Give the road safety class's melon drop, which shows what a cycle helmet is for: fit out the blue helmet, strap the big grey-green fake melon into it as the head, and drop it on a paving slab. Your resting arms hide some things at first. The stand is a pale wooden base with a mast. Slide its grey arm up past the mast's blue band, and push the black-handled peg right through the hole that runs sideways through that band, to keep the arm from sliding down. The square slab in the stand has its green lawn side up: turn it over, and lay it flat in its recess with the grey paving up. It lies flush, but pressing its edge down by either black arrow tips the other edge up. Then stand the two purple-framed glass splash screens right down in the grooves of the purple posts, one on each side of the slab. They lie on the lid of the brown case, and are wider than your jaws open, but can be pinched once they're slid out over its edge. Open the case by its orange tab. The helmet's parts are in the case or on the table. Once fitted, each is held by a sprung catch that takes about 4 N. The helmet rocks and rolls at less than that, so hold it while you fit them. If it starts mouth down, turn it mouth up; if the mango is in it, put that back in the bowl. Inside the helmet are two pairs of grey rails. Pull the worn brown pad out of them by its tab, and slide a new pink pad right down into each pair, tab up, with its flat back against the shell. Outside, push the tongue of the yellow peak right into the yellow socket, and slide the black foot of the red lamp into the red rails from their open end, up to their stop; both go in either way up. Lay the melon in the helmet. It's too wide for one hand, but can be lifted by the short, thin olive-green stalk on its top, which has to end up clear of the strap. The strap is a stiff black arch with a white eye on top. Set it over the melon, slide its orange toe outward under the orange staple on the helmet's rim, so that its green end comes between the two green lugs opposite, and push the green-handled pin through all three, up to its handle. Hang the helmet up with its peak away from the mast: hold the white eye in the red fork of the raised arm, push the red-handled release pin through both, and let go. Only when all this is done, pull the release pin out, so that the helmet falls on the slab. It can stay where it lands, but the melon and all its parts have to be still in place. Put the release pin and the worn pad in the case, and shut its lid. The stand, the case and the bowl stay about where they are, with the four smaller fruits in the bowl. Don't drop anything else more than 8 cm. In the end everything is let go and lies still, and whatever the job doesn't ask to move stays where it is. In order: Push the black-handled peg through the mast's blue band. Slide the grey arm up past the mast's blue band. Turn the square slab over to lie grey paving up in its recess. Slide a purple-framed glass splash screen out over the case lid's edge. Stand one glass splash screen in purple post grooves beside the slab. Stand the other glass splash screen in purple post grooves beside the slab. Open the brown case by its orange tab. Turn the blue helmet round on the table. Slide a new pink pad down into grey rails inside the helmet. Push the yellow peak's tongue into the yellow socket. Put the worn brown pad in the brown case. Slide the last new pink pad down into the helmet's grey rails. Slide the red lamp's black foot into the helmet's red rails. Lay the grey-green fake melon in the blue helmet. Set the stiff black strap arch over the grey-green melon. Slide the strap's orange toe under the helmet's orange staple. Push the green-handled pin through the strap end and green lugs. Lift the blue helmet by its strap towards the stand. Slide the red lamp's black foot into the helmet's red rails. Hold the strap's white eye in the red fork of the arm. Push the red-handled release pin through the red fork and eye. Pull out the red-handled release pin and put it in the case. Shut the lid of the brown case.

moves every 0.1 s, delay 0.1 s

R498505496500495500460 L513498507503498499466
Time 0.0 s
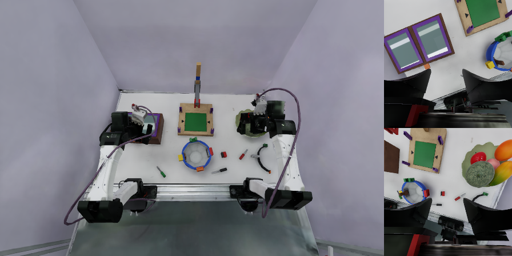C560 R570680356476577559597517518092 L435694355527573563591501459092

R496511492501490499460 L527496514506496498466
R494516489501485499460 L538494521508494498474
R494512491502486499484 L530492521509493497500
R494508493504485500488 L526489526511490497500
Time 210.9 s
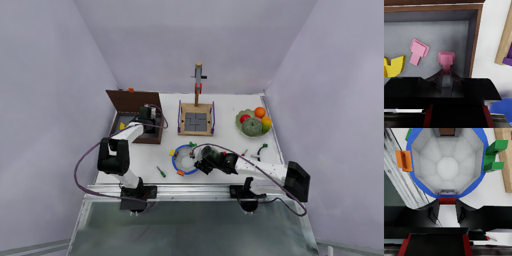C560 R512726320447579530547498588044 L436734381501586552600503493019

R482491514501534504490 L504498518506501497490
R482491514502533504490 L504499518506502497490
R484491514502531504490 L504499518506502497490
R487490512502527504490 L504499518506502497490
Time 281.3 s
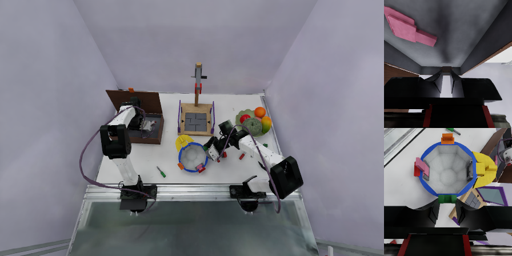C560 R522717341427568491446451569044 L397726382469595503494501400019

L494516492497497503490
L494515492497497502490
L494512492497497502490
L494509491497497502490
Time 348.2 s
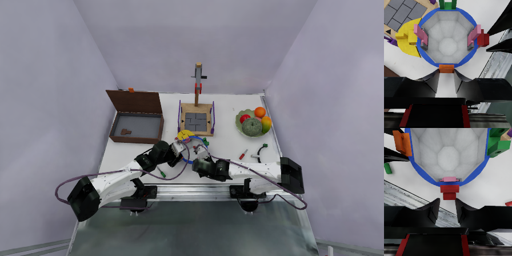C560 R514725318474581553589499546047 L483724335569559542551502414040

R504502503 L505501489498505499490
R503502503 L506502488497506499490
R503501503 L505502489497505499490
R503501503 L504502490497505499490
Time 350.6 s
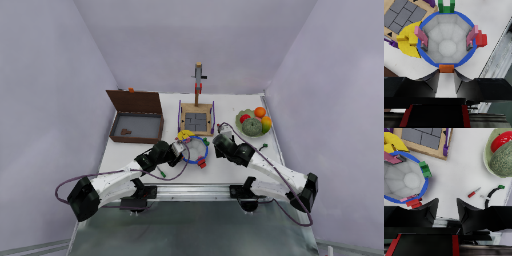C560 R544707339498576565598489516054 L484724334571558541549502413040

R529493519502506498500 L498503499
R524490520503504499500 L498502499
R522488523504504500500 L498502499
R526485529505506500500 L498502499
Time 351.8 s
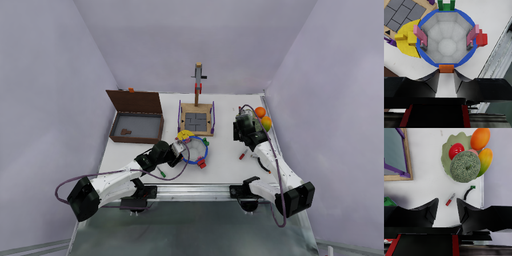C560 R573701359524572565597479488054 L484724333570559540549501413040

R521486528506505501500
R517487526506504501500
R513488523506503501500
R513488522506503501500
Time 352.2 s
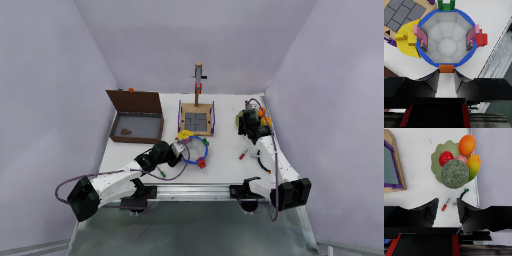C560 R582698366531570564595477479054 L483724333570559540549501413040

R511489520506503501500
R509490518506502501500
R507490516506501501500
R506491515505501501500
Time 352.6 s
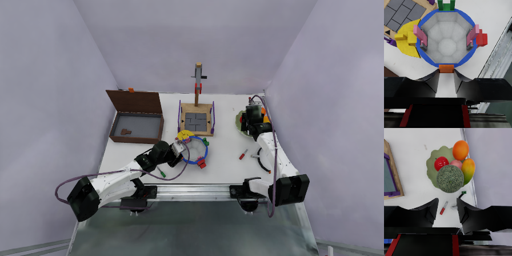C560 R586697370535569564594476475054 L483724333570559540549501413040

R505491514505501501500
R505491514505501502500
R506492514505501502500
R504493512505501502500
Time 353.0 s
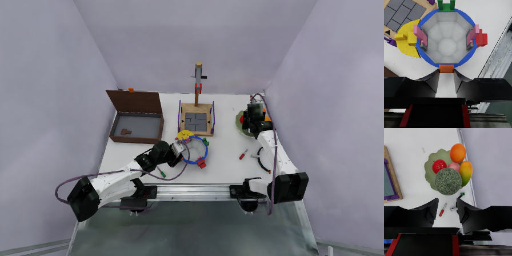C560 R588696371536568564593476473054 L483724333570559540549501413040

R501493511505500502500
R498494509505499502500
R498493508504499502500
R498494508504499502500
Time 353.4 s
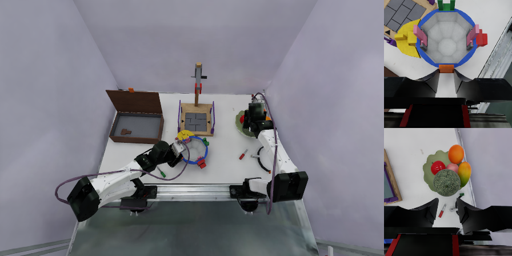C560 R589696372537568564593476472054 L483724333570559540549501413040

R498494508504499502500
R499495507504499501500
R499497505
R499498503
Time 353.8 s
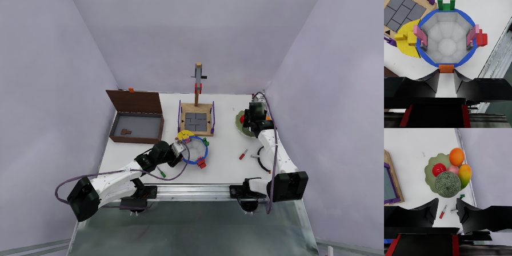C560 R588694374536566566593478472054 L483724333570559540549501413040

hold
hold
hold
R500501498
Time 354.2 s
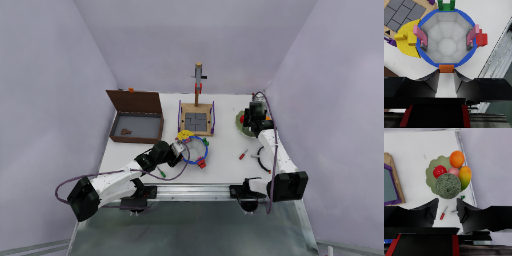C560 R588694375536565567593478472054 L483724333570559540549501413040

R500501498
R500501498
R500501498
R500501498
hold
R500501498
R500501498
hold
R500501498
R500501498
hold
R501502499
R501502499
R501502499
R500502499
R504513504
R507521508499501499500
R509525511499501498500
R508522515
R507517517
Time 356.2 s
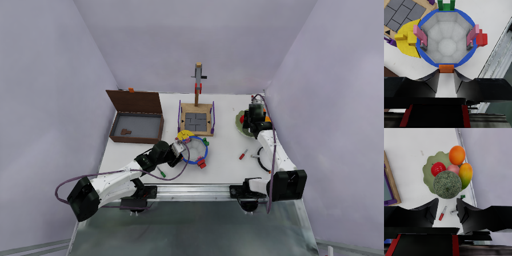C560 R590700375537567564593476472054 L483724333570559540549501413040

R506513517503501499500
R506510516503501499500
R505509514
R505509512
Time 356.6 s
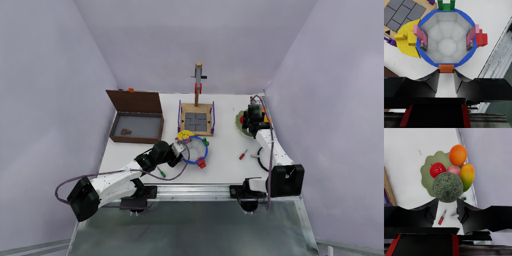C560 R591704377538566565593475472054 L483724333570559540549501413040

R505509511
R505509511
R504508511
R503506509
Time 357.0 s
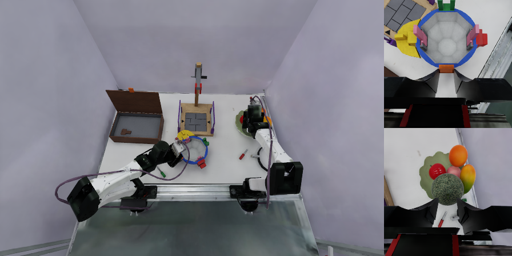C560 R592706378538566565592475471054 L483724333570559540549501413040

R502504508
R502503506
R502503506
R502504505
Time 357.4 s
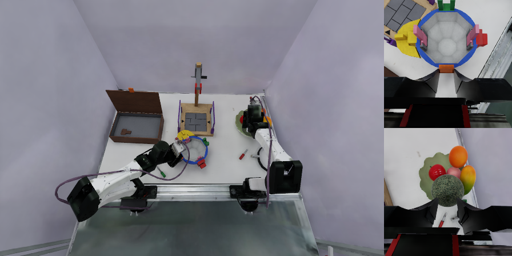C560 R592706379538565565592475471054 L483724333570559540549501413040

R502503505
R501503504
R500502503
R499500502
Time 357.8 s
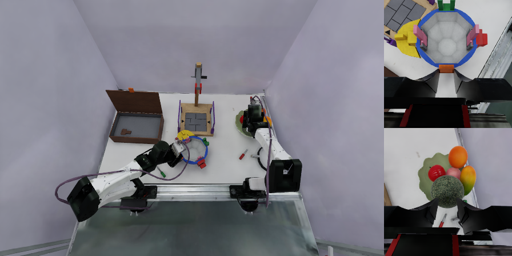C560 R593707380539565565592475470054 L483724333570559540549501413040

hold
hold
hold
R500500500500500500460
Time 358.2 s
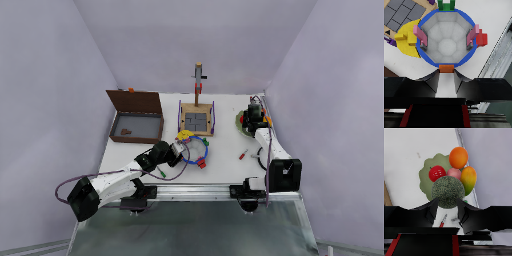C560 R593707381538565566592475470054 L483724333570559540549501413040

R500500500500500500460
R500500500500500500460
R500500500500500500484
R500500500500500500489
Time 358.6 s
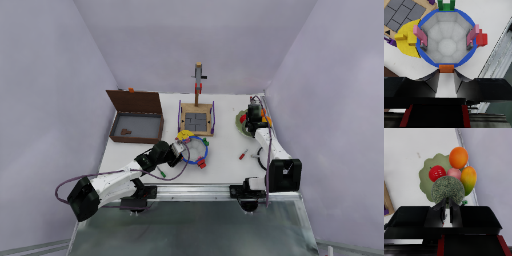C560 R593707381538565566592475470010 L483724333570559540549501413040

R500500500500500500491
R500500500500500500491
R500500500500500500491
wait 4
R500484500
R500468500
R498453497500499500491
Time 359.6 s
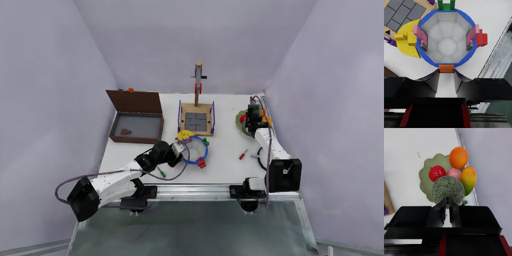C560 R593707381538565565592475471010 L483724333570559540549501413040

R496442496501499501491
R486445484502496501491
R477450471502494502491
R469459462502492503491
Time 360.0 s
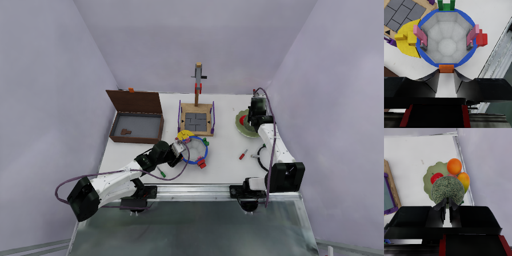C560 R592694381537564567593476471010 L483724333570559540549501413040

R464462461503490503491
R465466464504491504491
R476476474503495504491
R476477474503496504491
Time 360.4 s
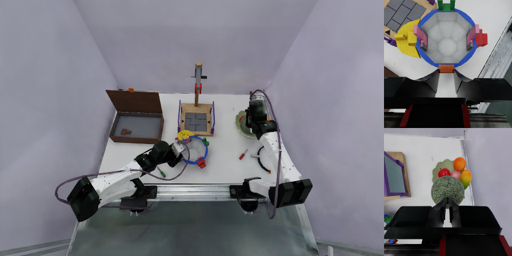C560 R581685371528564572596478482009 L483724333570559540549501413040

R474477474504496504491
R467473469505494505491
R478474475506497504491
R480474475506498504491
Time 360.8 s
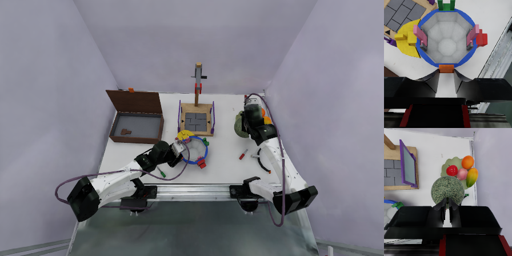C560 R572682364519564574598481491009 L483724333570559540549501413040

R479477475506498504491
R471479472506495504491
R466479470507494505491
R468479471508495506491
